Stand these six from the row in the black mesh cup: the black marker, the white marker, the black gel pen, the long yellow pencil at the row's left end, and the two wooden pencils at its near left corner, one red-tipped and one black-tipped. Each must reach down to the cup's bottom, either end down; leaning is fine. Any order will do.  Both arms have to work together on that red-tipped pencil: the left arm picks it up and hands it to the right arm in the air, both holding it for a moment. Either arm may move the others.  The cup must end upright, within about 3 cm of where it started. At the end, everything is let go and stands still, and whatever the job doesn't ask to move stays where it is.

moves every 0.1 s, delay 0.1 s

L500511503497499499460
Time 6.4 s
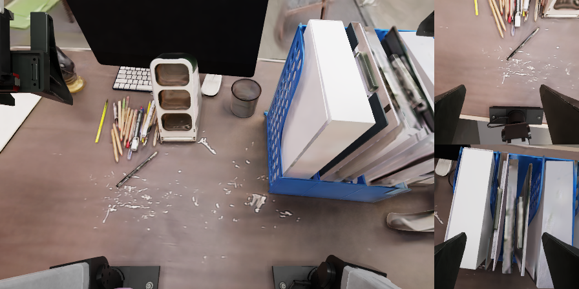C562 R572534304499553585600499502087 L435564303498588547600500503087

L500522505493497498460
L500539510488494496460
L498550514485492496479
L498563517482490495487
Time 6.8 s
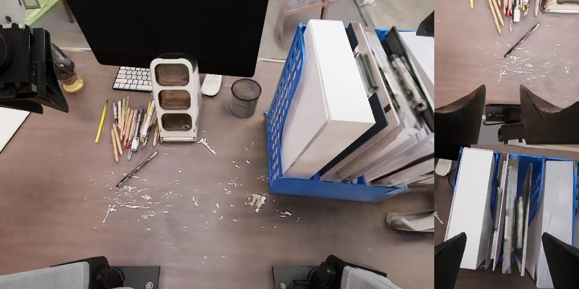C562 R572534304499553585600499502087 L435573305500592539600497506034

L498570518481488496500
L499575519482486496500
L499575520483485497500
L499574520486485499500
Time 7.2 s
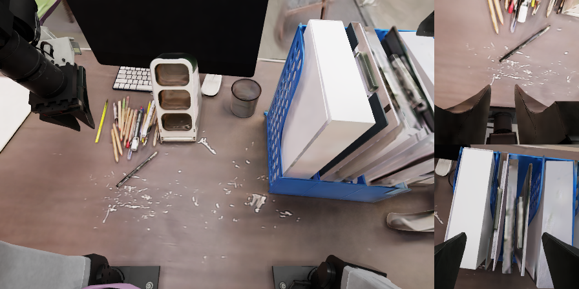C562 R572534304499553585600499502087 L434598311502598518598495519027

L499574520487486500500
L500566516490488500500
L501559513492489501500
L502544507495492501500
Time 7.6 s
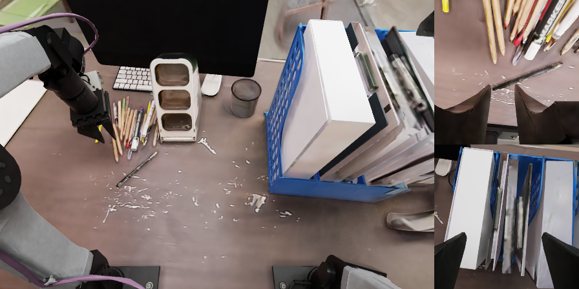C562 R572534304499553585600499502087 L433623318501600504594497534027

L502533504497495501500
L502518502498498501500
L502509502
L502504502
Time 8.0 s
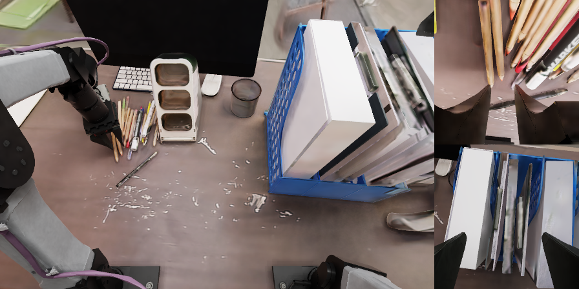C562 R572534304499553585600499502087 L433633318501600500592499539027

L502503502
L502503502
L502503502
L502502501
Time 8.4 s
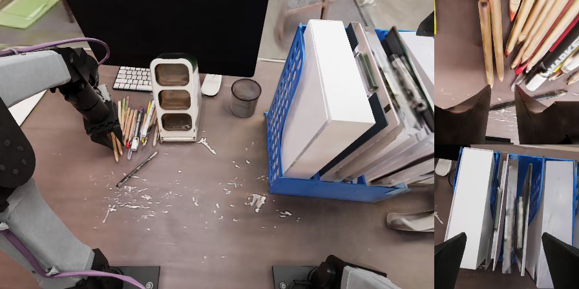C562 R572534304499553585600499502087 L433633319500600500592499539027

L501502501
hold
hold
hold
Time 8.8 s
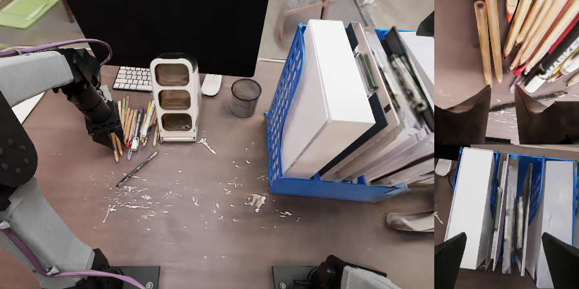C562 R572534304499553585600499502087 L433634319500600500592500539027

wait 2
L498504498501498500500
L495508496501497500500
L496507493
L496502495
L497498498
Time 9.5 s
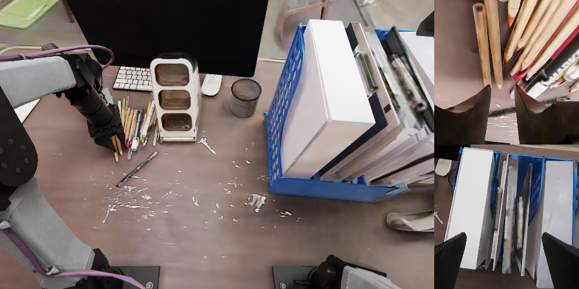C562 R572534304499553585600499502087 L434636318500600500592500540027

L497498499
L496498499
L496498498
L497498498
L497497499
L498496501
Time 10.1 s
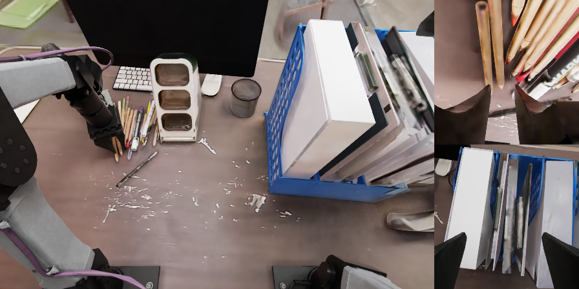C562 R572534304499553585600499502087 L433637318500600500592500540027

L499496501
L500496501
L500497501
L500497501
L500497501501500500485
L500497501501500500485
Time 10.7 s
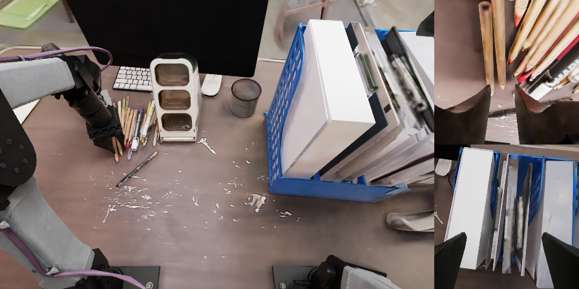C562 R572534304499553585600499502087 L433637318500600500591500541024

L500499500500500500491
L500502499
L500505499
L500507499
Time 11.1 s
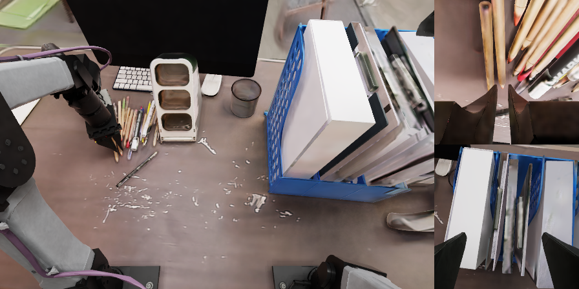C562 R572534304499553585600499502087 L433636318500600501591500541012

L500509499
L500510498
L501511498
L501511498
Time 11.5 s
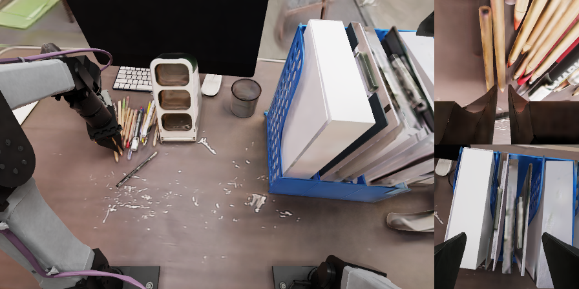C562 R572534304499553585600499502087 L433637318500600502591500541012

L501511498
L501512497
L501512496
L501511496
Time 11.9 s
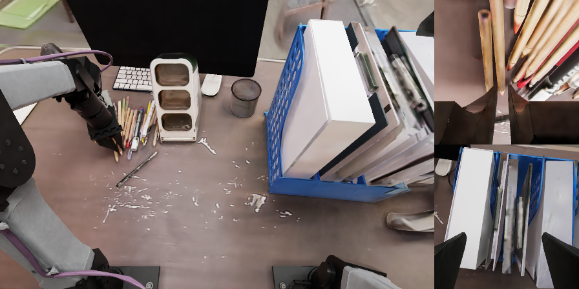C562 R572534304499553585600499502087 L433638318500600503591499541012

L501510497
L501509497
L501509497
L501509497
L501509497
L501509497
L501507497
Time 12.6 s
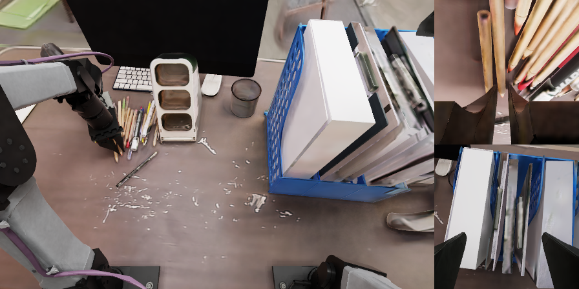C562 R572534304499553585600499502087 L433639318500600502591500541012

L501505498
L501505498
L501505498
L501505498
L501505498
L501505498
L501505498
L501505498
L501505498
L501505498
L501505498499500500487
L501505498499500500487
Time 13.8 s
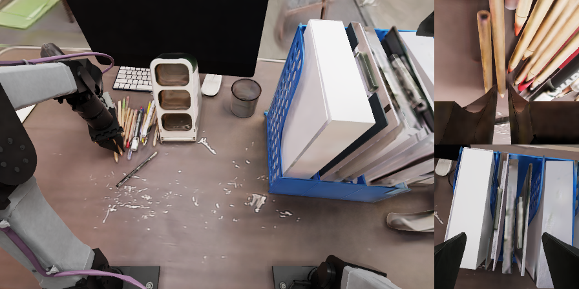C562 R572534304499553585600499502087 L433639318500600502591499541010

L500505497499500500492
L500505497498500500492
L500505497498500500492
L500501497
L500497497
L500488498
L500478498
L499470502
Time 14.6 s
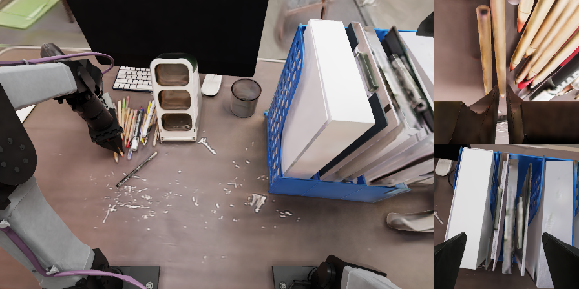C562 R572534304499553585600499502087 L433639316501600499591500541008

L498462510505500501492
L497462516508501502492
L497464516508500502492
L497468515508500502492
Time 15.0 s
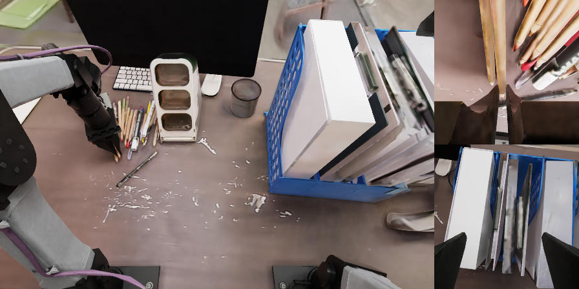C562 R572534304499553585600499502087 L434635314501600494591501541008

L497473514509501502492
L497475513509501502492
L498476513508500502492
L498477512508500501492
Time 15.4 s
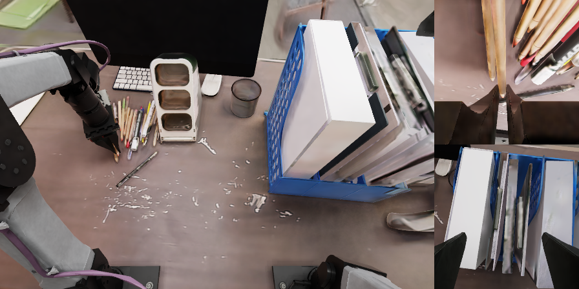C562 R572534304499553585600499502087 L433633315501600494591501541008

L498477512508500501492
L498480511507501501492
L499487507504500501492
L500496502
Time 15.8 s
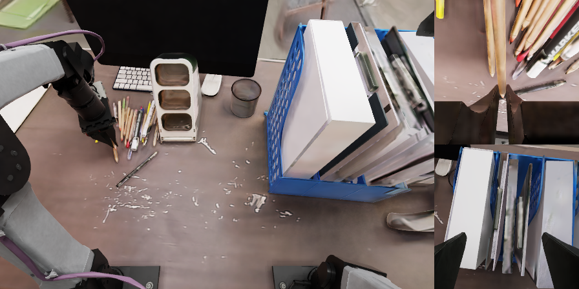C562 R572534304499553585600499502087 L433627318500600502591500541008

hold
hold
hold
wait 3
R488504502499497503460 L504498498501504496492
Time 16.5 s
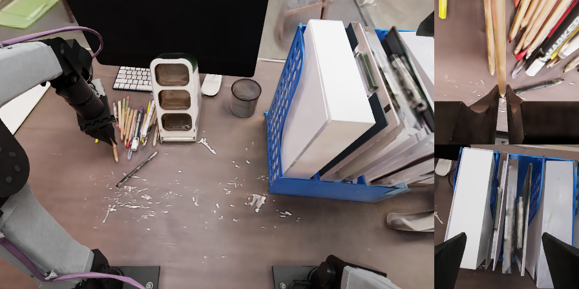C562 R572534304499553585600499502087 L433627318500600501591500541008

R477508505498494506460 L509495495503508491492
R458514508496491512462 L518488491507516484492
R444516511494489517484 L525482487511522478492
R429520512491488521491 L534478482515529472492
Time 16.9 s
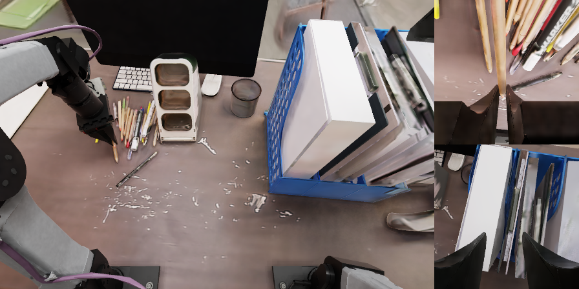C562 R563537305489556582599504511036 L434625317506600505594492534008

R421524514489488523500 L541477480518534469492
R417532515485489523500 L546478481522538468492
R418536513483490522500 L549479482525539467492
R419541511481492520500 L553479485527540467492
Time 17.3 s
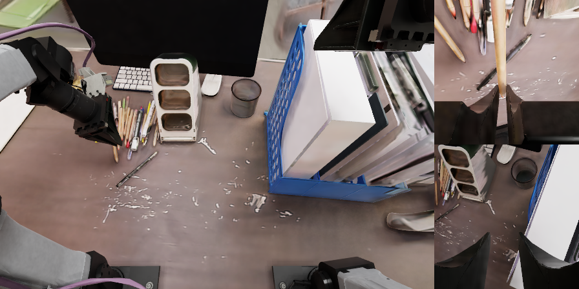C562 R537545310464559573593524526032 L444617312535593515594465501008

R421544509481492519500 L556480488529539467492
R424549509481493517500 L554482491527536469492
R427553509480494516500 L551483492525532471492
R429556508481495514500 L545486493521525476492
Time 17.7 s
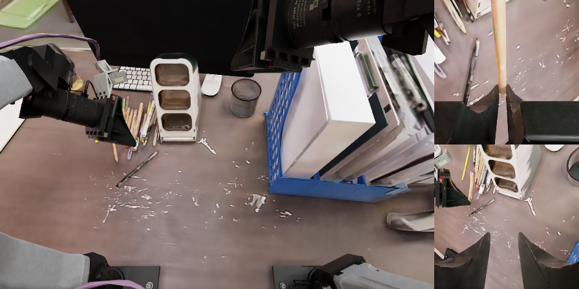C562 R508562316445562557583546531032 L457611310566572519572446456008

R430558507481495513500 L539489493517520480492
R438555505483495511500 L528493493511513485492
R445551504485496510500 L519494495507508489492
R459539503488498507500 L514497494504505491492
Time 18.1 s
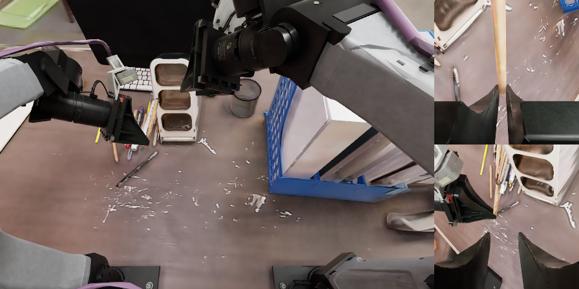C562 R489578321436562546577557529032 L464609309576562517558445440008

R468530502491499505500 L512498494502503493492
R481516500494499504500 L511499494501503493492
R490509498496499503500 L511499494501503494492
R495505497497499502500 L509498496501502495492
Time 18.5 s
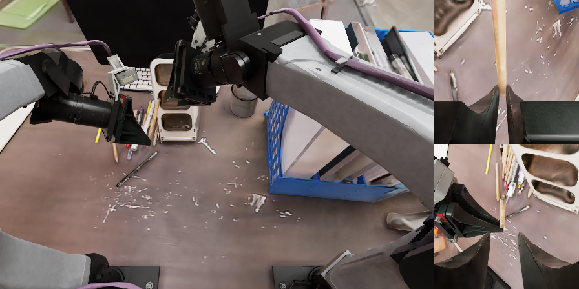C562 R481587322433562541574562525032 L465609309579560516555444438008

R495504497497499501500 L506498497501501496492
R496504497 L503498499
R496504497
R496504497
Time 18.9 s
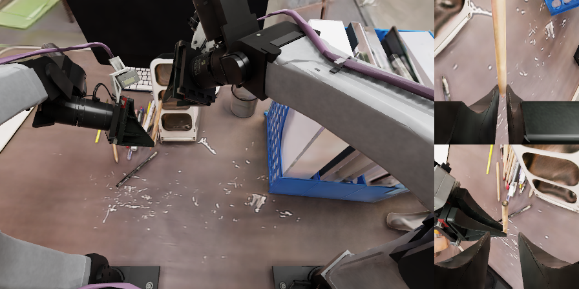C562 R480587322433562540573563524032 L467608308581556516552442437008

R497503498
R498502499
hold
hold
